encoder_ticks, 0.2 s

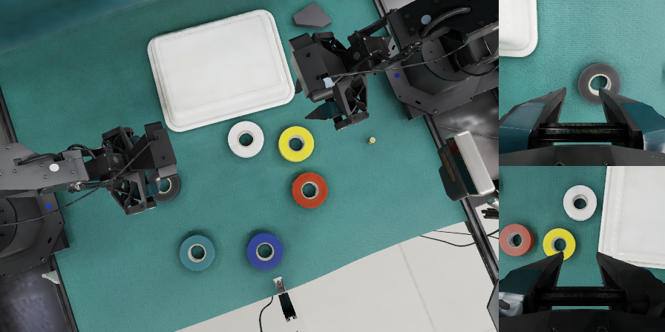R joints 0 -24 50 2 32 0, -3 -156 142, -1 50 -86, 100 1 -1, 44. L joints -2 -6 47 -1 32 2, -7 157 60, -1 -27 -96, -100 4 0, 44. Camera -124 -6 719, 9 -3 -100, -36 -93 0
2046,1780,2611,2067,2414,2052,44,2031,1978,2584,2033,2409,2072,44

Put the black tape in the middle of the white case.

2042,1779,2613,2068,2412,2050,44,2028,1995,2596,2035,2381,2068,44
